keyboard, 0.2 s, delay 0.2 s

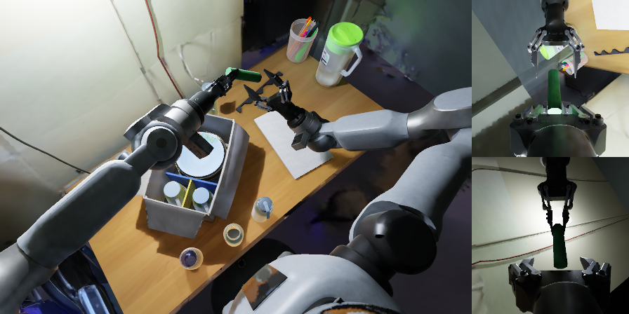R 51 548 471, -75 -57 34, 57 -82 -10, 87. L -6 504 447, 52 25 82, -57 81 12, 25. Camera 963, 0 92 39, 100 0 0

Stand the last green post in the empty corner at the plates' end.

R> d9 f7 s5 z6 L> w1 x25
